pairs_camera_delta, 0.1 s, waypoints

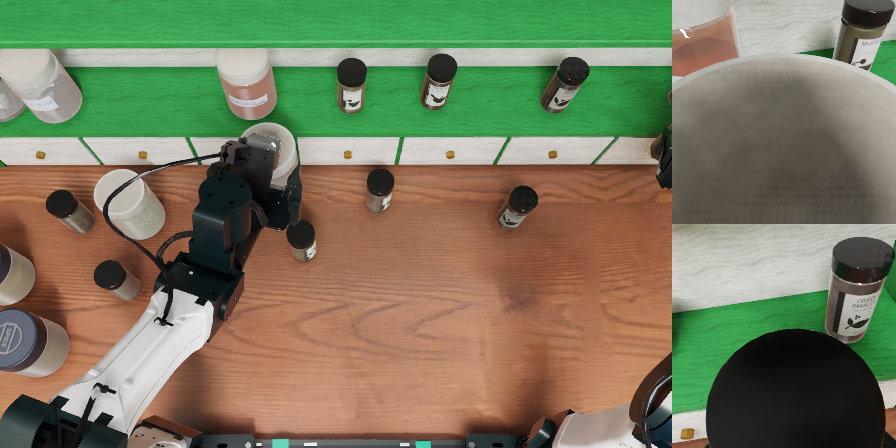R 492 -126 798, 8 -68 73, 100 9 -3, 43. L -93 -85 797, 24 -69 68, 96 25 -9, 80. Camera 906, 0 -36 -93

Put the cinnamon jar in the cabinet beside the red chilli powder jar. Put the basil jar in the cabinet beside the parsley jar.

R: position x=+0 y=-31 z=+5 rotation rx=+0.1 ry=+0.8 rz=+2.2 grip=-11 | L: position x=-38 y=-23 z=-16 rotation rx=+2.9 ry=-0.2 rz=-3.3 grip=-14
